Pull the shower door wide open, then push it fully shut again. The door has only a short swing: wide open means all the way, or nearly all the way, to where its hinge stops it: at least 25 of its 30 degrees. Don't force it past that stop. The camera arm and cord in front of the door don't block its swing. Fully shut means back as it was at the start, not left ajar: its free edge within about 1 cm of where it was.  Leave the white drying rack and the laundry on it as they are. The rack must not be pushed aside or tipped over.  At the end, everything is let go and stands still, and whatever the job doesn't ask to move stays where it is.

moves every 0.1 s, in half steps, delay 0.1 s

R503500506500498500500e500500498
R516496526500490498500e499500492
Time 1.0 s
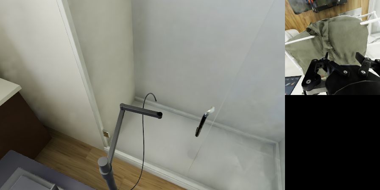C548 R605668184513598485560505580090e482588228

R533492557500478496500e497498484
R552486595501464492500e497496472
R566480632501450488500e497496462
R573474669503438486500e502494452
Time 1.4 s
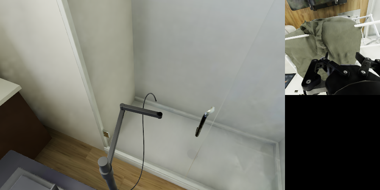C548 R609667193517598486551504586090e481587226

R572468703503428484500e507492444
R563464735506420482500e513492439
R547460761508414483500e522490438
R523458781510410481500e530490438
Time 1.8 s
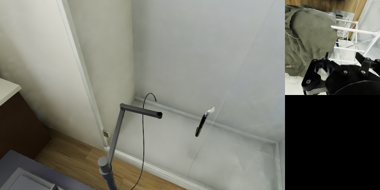C548 R619662230530595495512501599090e481587218

R494456795512406481500e537490441
R490468706509434489500e532492459
R467466710509432489500e537492463
R446462724509426487500e543492468
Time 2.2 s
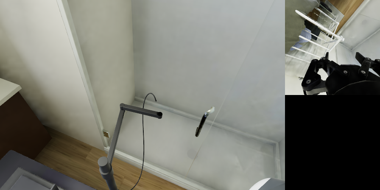C548 R617657265537592511476498597090e484586210

R412456763512416483500e549492466
R428468696509438489500e540494477
R411466689511438489500e542494484
R395464683511436489500e543494488
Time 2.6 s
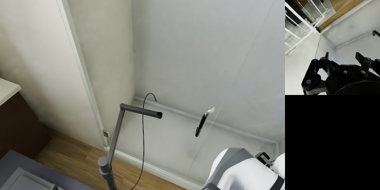C548 R603652302537588529441498581090e489585206

R368460699513430487500e545494488
R350460693513430487500e545494494
R355464668513438489500e542494498
R374468633511448491500e538496501
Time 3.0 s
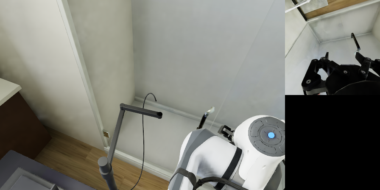C548 R580647331530584546417499556090e493585203

R403474600509458495500e532496505
R438480565506470497500e523496508
R473486538504482498500e517498508
R496490520502490498500
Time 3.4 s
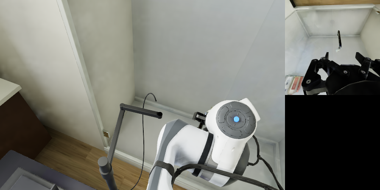C548 R566644342524582552409500542090e496584203

R505494512502494500500
R507494511
R505494510
R503494510
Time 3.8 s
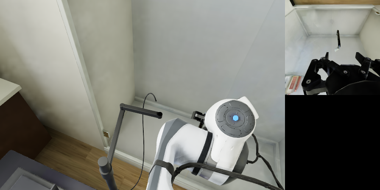C548 R566644343524582553409500541090e497584203

R503494510
R501498508
R500498504
hold
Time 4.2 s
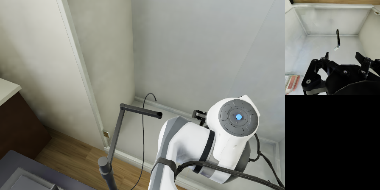C548 R567643344523581554408500539090e498584204

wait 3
R503518514
R507536531498500502500
R513566555494500501500
R517588576492500503500
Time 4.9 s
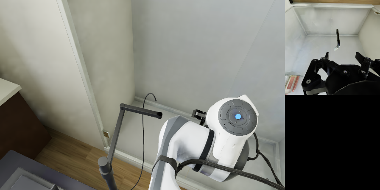C548 R567645346522581554408500539090e499584207

R524610594490502503500
R529622607490502503500
R532630609490504503500
R536634610490506503500
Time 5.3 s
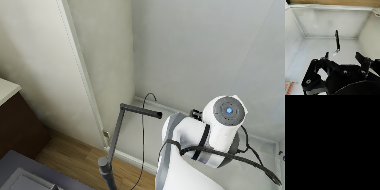C548 R570663359519585550407499538090e508584223

R535626600492506503500
R534614591494506501500
R529592575496506500500
R523574560
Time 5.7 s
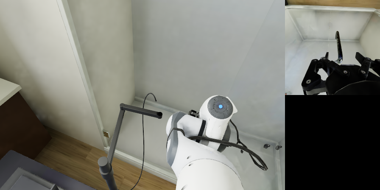C548 R574682371519587546408500538090e517589240

R514548543
R509530531
R504512518502504500460
R503502510502504500460
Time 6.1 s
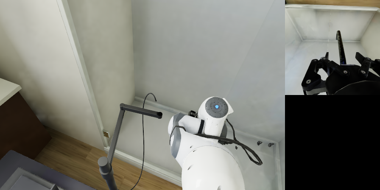C548 R576690376519587546408500538087e521592247

R502498504500504500460
R500496502500504500460
R500498502500504500460
R498500500500504500460
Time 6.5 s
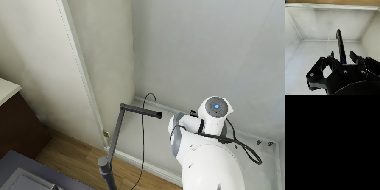C548 R577689377519587546408500538050e521592248

R498500500500504500460
R498500500500502500460
R500500498500502500469
R500500498500502500478
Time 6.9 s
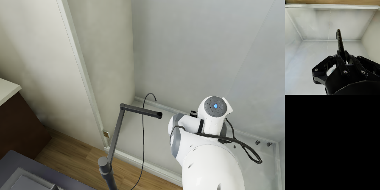C548 R576689377520587546408500539021e521592248

R500500498500500500480
R500500498500500500480
R500500498500500500480
R500500498
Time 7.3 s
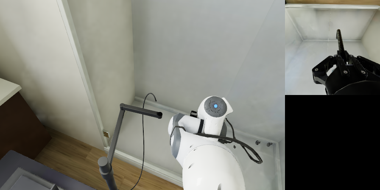C548 R576689377520587546408500540021e521592248

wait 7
R495500490500502500490
R490500479500504500490
R479500462500508500490
R469500443500510502490
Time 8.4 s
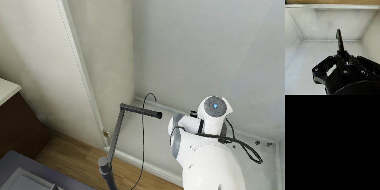C548 R576689377521586546409500540021e521592247

R451500415498514502490
R437500392498516502490
R421500370496520502490
R410500357496522504490
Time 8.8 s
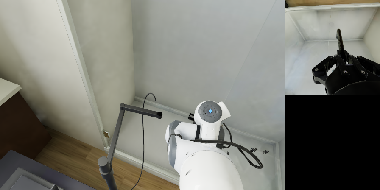C548 R573689371524586546411500545021e518590243

R401500351498522504490
R395500350498522504490
R391500352498522502490
R388498358498522502490
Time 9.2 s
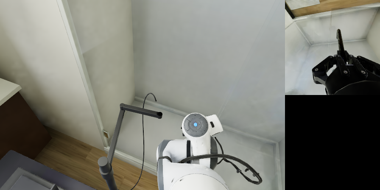C548 R562689353528586542417500556021e510585228

R384498361498522502490
R382498365498522502490
R381498371498522500490
R378498377498522500490
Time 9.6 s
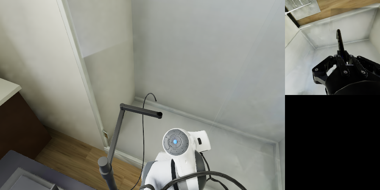C548 R548689337532587538424499565021e500584212

R380498383498522500490
R379498389500520500490
R386498400500518500490
R394498410500516502490
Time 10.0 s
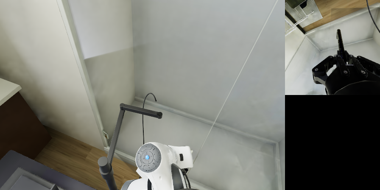C548 R534689323537586534432500573021e491586197

R406498423500512502490
R419498437500510502490
R438498452500506502490
R451496462
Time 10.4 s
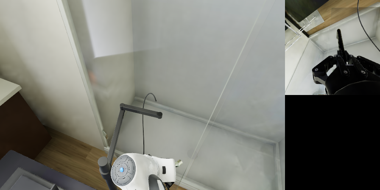C548 R524689315540586532437500578021e486590186

R466496473
R476498480
R480498482
R481498484
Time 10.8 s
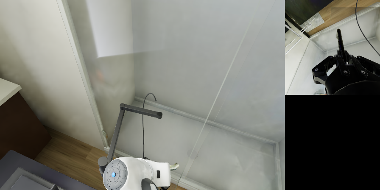C548 R522689314540586532437500578021e485592183

R481498484
R481498484
R483498484
R487496487
R493496491
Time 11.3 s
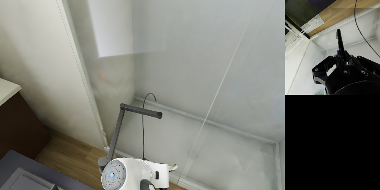C548 R520689312539586532438499579021e486592182

R500496496
R506496501
R510496503
R510496503
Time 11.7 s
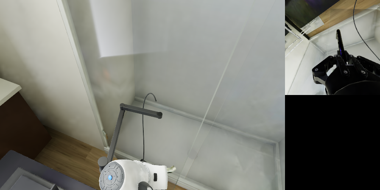C548 R518689311538587532437499578021e486593180

R510496503
R521496510
R530496519500498500490
R549496533500494500490
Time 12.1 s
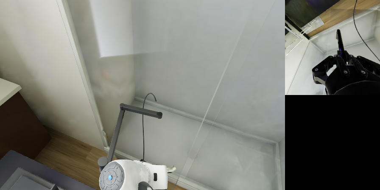C548 R518689311538587532437499578021e486593180

R566496544500492500490
R589496564500488500490
R606496578500486498490
R624496595500484498490
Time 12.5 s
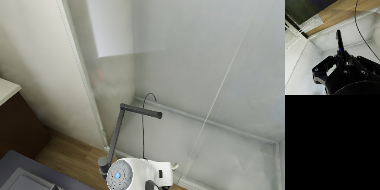C548 R523689315536587534432499573021e487591185

R635496608502482498490
R638496619502482498490
R639496625502480498490
R637496631502480498490
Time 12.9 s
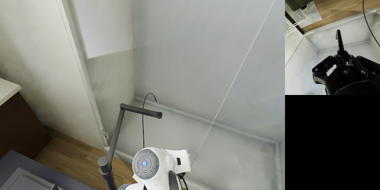C548 R535689325532587536426500567021e491586197

R636498637502480498490
R632498642504480496490
R630498646504480496490
R625498652506480499490
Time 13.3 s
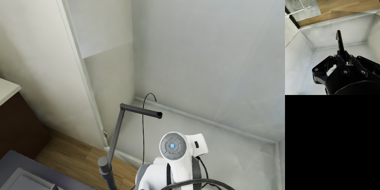C548 R549689338528588538419501559021e501583213

R623498656506480499490
R613498653506480499490
R605498650508482499490
R594498639508486497490
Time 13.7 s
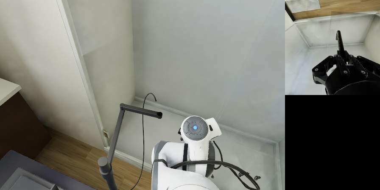C548 R561689353523589540413500549021e510585228

R583498628508488497490
R570498613508492499490
R561498600506494499490
R550498587506496499490
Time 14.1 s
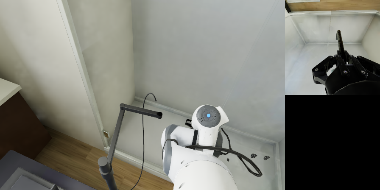C548 R570689365520588543409501542021e516588239

R545498578506498501490
R540500572506498501490
R536500567506498501490
R535500563506500501490
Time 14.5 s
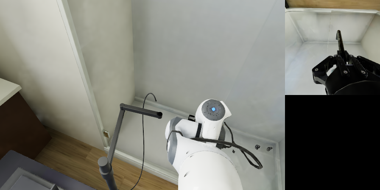C548 R574689372519588544408501539021e519590244

R533500561506500501490
R531500559506500501490
R529500557506500501490
R529500557506500501490
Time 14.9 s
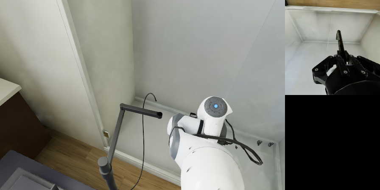C548 R575689375518588544407501537021e520592246

R529500555506502501490
R526500550506502501490
R524500546506502501490
R522500542506502501490
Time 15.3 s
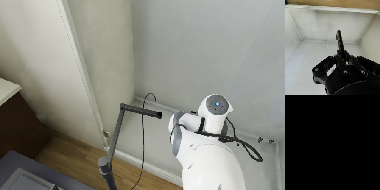C548 R576689377518588544407501536021e521592248

R521500540506504501490
R521500540506504501490
R521500538506504501490
R519500538506504501490
R519500538506504501490
R519508530506506501490
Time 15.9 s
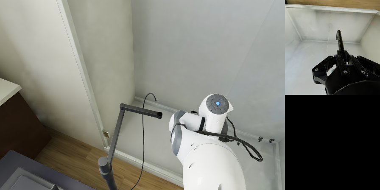C548 R576689377518588544407501536021e521593248

R520516520506510501490
R518516518508510501540
R519516516508510501540
R517516514508510501540
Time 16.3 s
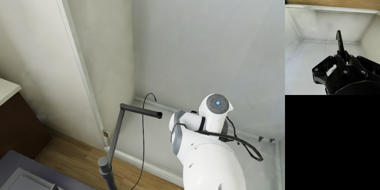C548 R576688378518588545407501536029e521593248

R514522503504510500540
R509514487502510502540
R502502474502510502540
R490476449502510502534
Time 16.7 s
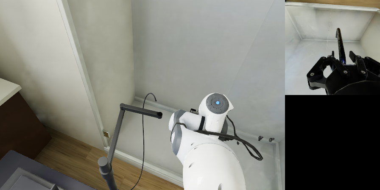C548 R576687379518587546407501536064e520592246

R477456422502510502525
R465438396500510502517
R459430378498510504508
R459434376496510504500
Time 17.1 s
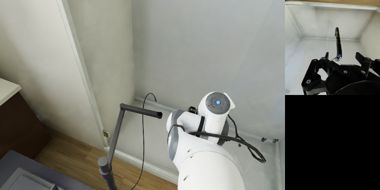C548 R572675372519586548407501537089e515588238

R462442380496508504500
R478474408496508504500
R492502437496506504500
R502524460496506504500
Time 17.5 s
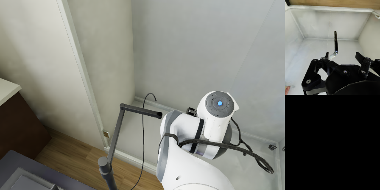C548 R566663360520586548407500538089e508584225

R508534475496506504500
R512536483496506504500
R513532485496506502500
R513524489
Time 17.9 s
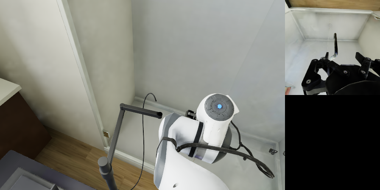C548 R566666357519587546408500538089e507584223

R512516495
R508508501
R506502505
R503500506
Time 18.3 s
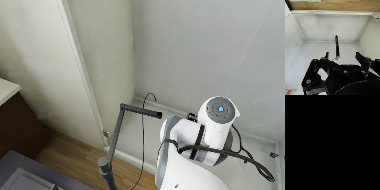C548 R567668356519587545408500540089e507584223

R503498506
R503498506
R503496506
R501498506
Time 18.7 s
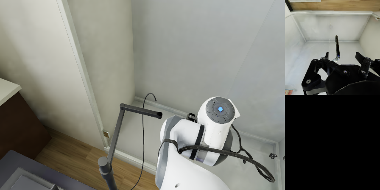C548 R567668356520587545409500540089e507584223

R502498504
R500498504
hold
hold
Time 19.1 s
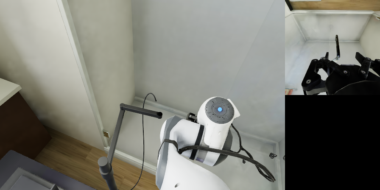C548 R568668356520587545409500540089e507584223

hold
hold
hold
hold
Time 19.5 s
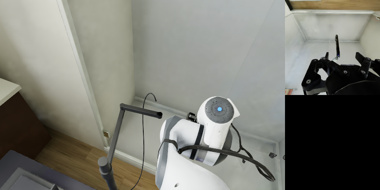C548 R567668356520587545408500540089e507584223

hold
hold
hold
hold
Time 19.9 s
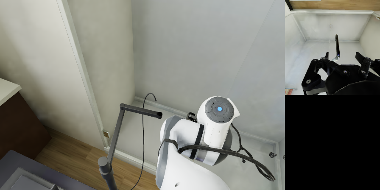C548 R567668357520587545408500540089e507584223

hold
hold
hold
hold
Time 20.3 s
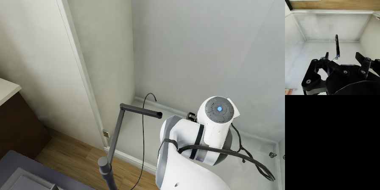C548 R567668357520587545408500540089e507584223

done
